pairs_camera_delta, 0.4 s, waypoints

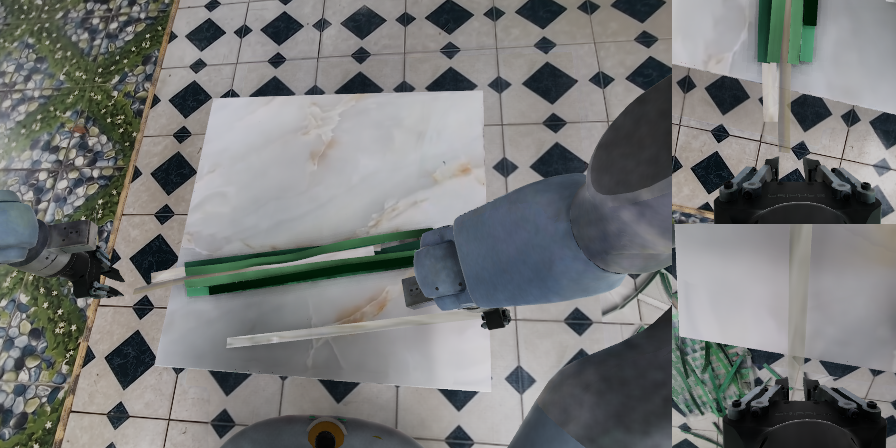R 282 144 829, 49 31 81, -9 -91 40, 16. L -403 118 926, 16 38 91, 12 91 -41, 26. Camera 869, -16 -39 -91

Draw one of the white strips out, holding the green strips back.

R: position x=+0 y=+2 z=+0 rotation rx=-0.2 ry=+0.3 rz=+0.4 grip=+13 | L: rotation rx=+0.0 ry=+0.1 rz=+0.1 grip=+1
